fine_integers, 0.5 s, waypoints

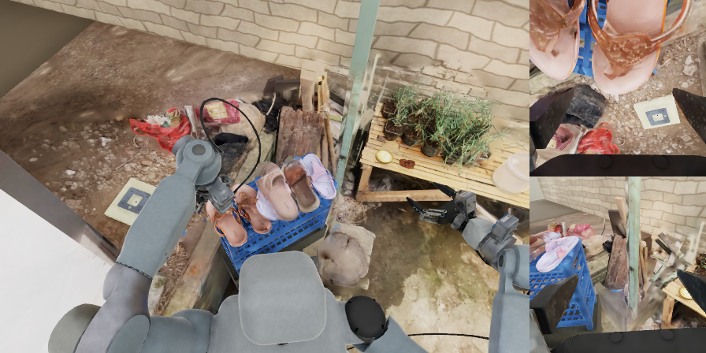R 309 -444 434, 88 38 -28, 39 -92 -1, 101. L 365 157 395, 23 5 -97, -61 79 -10, 97. Camera -101 23 1217, 54 -3 -84, -10 -99 -3
30864,-44399,43432,-22829,-4544,-17109,10140,36492,15667,39483,-9524,27446,-347,9714

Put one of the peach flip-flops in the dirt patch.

30864,-44399,43432,-22829,-4544,-17109,10140,37117,15791,35107,-9901,27666,967,9100
